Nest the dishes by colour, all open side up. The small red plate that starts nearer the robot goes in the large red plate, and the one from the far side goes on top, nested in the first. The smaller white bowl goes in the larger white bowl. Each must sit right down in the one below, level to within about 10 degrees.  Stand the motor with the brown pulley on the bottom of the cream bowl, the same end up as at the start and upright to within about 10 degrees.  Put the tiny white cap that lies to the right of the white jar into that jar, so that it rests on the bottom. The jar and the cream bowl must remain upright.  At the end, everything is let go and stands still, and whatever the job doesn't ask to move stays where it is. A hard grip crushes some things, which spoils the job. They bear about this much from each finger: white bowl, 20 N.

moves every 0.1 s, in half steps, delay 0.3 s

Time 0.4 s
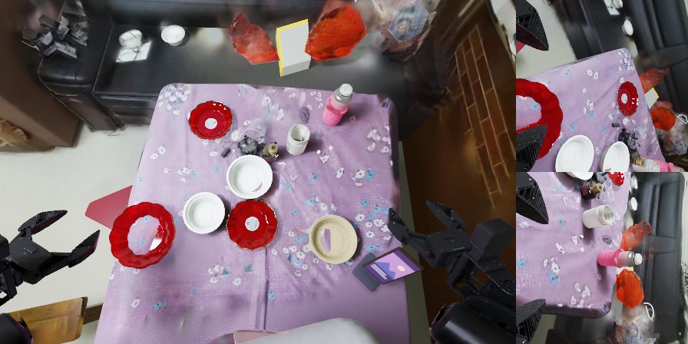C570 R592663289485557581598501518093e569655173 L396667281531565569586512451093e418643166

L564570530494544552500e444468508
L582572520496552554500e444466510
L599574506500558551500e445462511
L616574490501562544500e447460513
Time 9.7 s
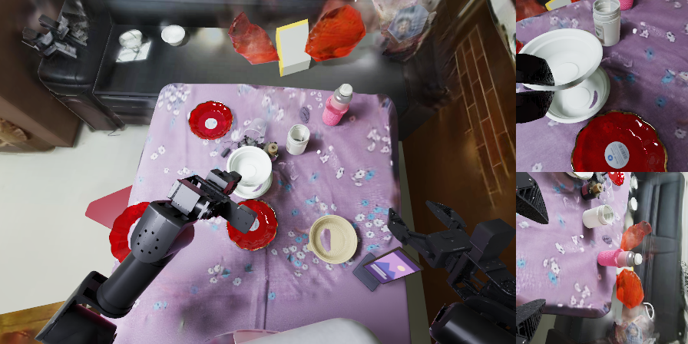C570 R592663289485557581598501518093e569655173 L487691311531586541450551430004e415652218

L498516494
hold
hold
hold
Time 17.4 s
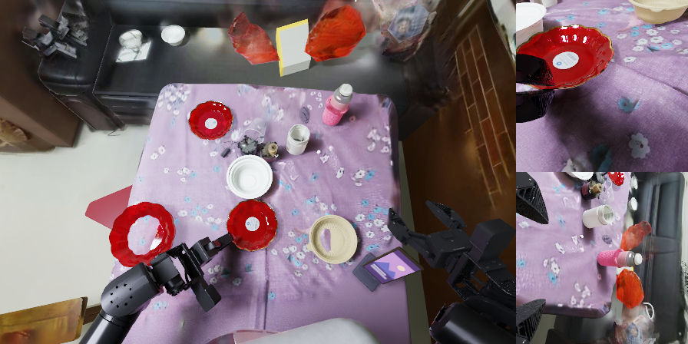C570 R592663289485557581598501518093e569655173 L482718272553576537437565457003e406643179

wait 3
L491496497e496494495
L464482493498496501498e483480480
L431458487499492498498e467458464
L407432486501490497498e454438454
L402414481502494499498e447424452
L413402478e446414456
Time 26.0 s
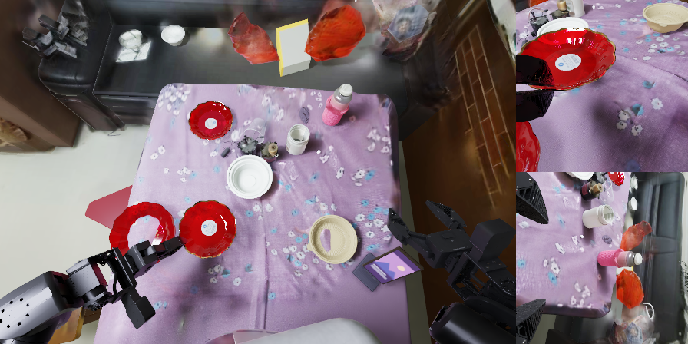C570 R592663289485557581598501518093e569655173 L450695268552578536436563456002e390623170

L506490506
L504494505
L503496503
hold
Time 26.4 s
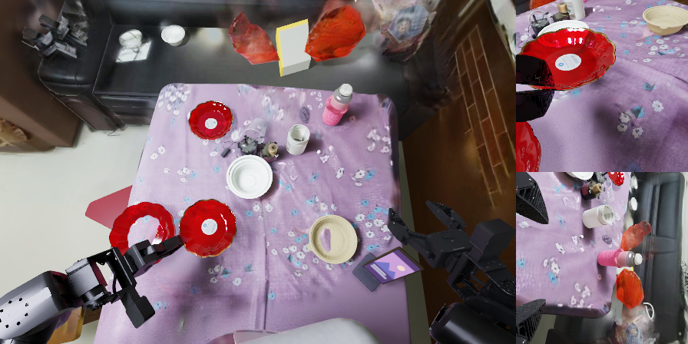C570 R592663289485557581598501518093e569655173 L450694268553577536437564457002e390623170

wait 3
L484506497499500503499e494492502
L437522489496504508499e475472508
L377538477492508513499e454442519
L328534476489510518499e440420534
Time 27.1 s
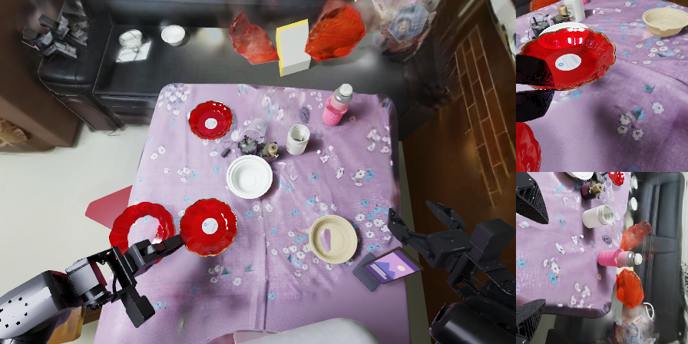C570 R592663289485557581598501518093e569655173 L450694269553576537437565457002e389622171

L309512482489512518499e434406551
L316482496489512512499e439406566
L342458513492510507499e451414575
L383444527494508502499e463428575
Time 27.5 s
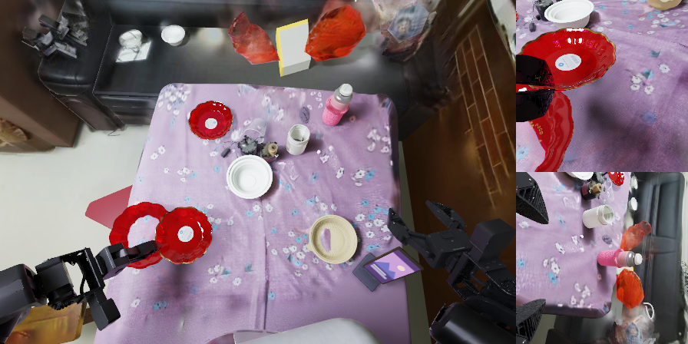C570 R592663289485557581598501518093e569655173 L427698265550581529430558459002e381611176

L423446529496508499499e477448564
L457464522e486470542
L480486511e495488516
L494498500
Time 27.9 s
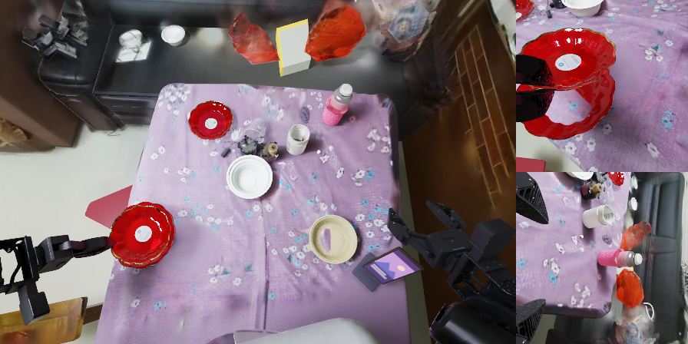C570 R592663289485557581598501518093e569655173 L399688268551583521425555463002e372595189

hold
hold
hold
L500512500499500498499e498502507
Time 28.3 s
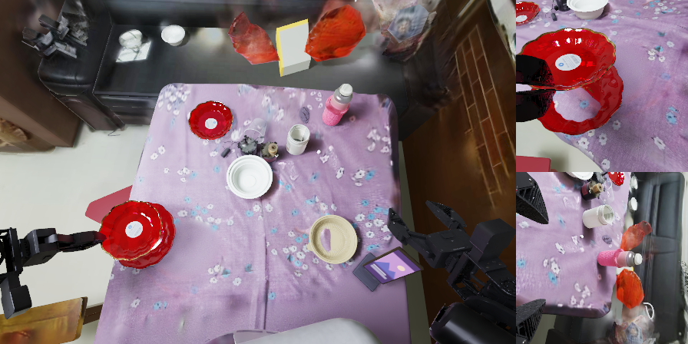C570 R592663289485557581598501518093e569655173 L396686269551584520425554463002e370593194

L504542505499498496499e499504521
L507578508e497508537
L504600499e496508547
L498600488e499506549
L491586480497502503499e498504540
L491556480e500502525
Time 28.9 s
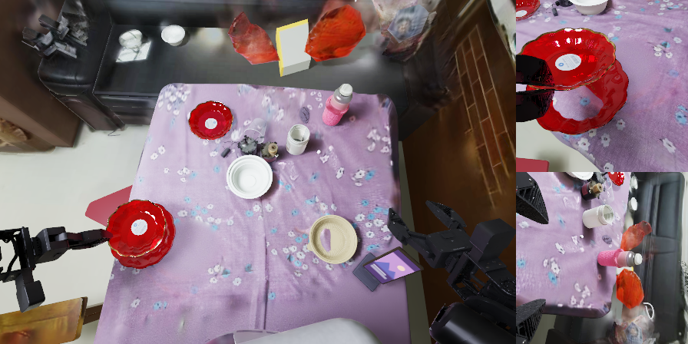C570 R592663289485557581598501518093e569655173 L397696272552583522426556462002e370594198

L496524487e499502511
L499508496
hold
hold
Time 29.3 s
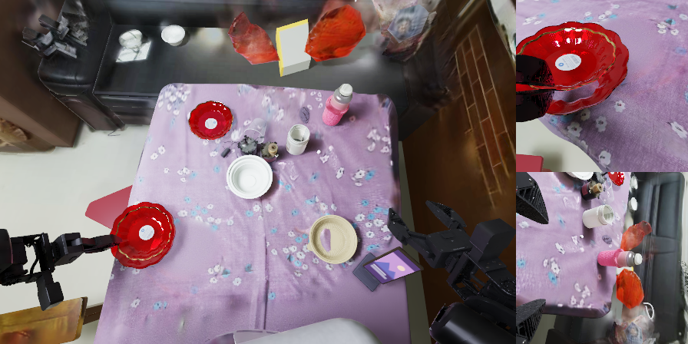C570 R592663289485557581598501518093e569655173 L396710269551583520425555462002e370594205

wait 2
L498500501500502500514
L498500501500502500511
L499500498501500502509
hold
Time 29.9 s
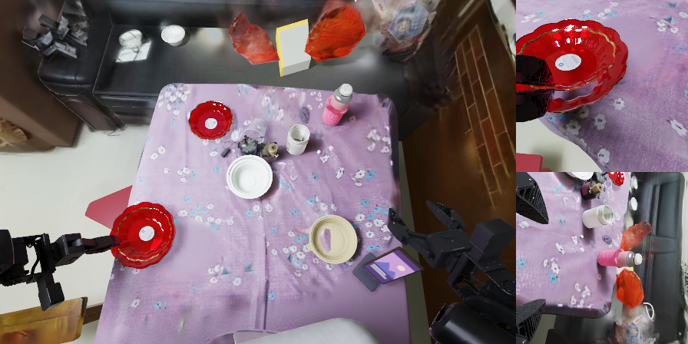C570 R592663289485557581598501518093e569655173 L396710269551583520425555463003e370594205

hold
hold
hold
L498502501496500514500
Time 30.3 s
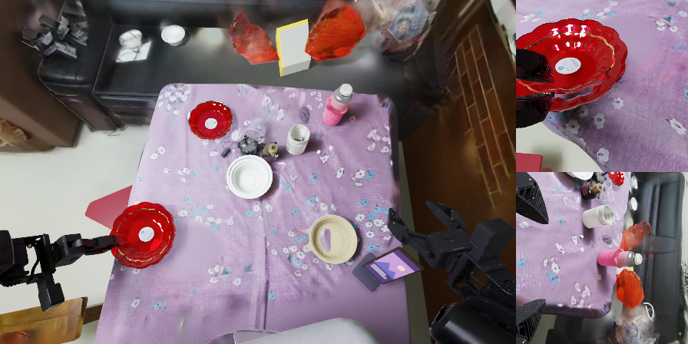C570 R592663289485557581598501518093e569655173 L396711269551584520425555463012e370595205

L497504497490502528500
L503500495489502531500
L503500495489502531500
L506500492489502531500
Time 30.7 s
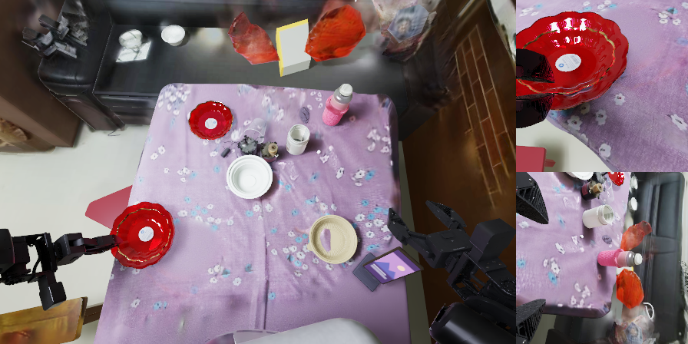C570 R592663289485557581598501518093e569655173 L395711268542589517419545461012e370595204

L506502492490502533500
L504490492493500519500
L506476494
L495470497
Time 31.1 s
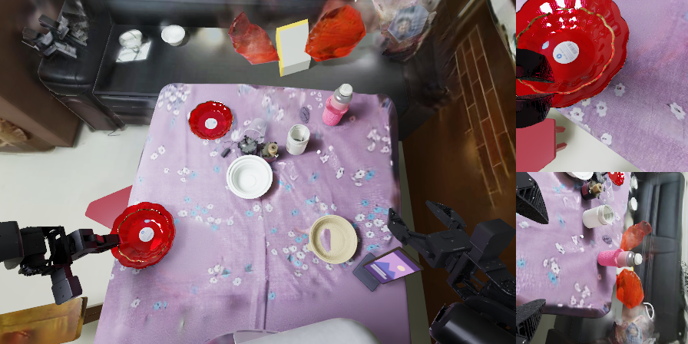C570 R592663289485557581598501518093e569655173 L394712268521597510412523459012e370594202

L495470497
L494472496
L494472496
L494476496
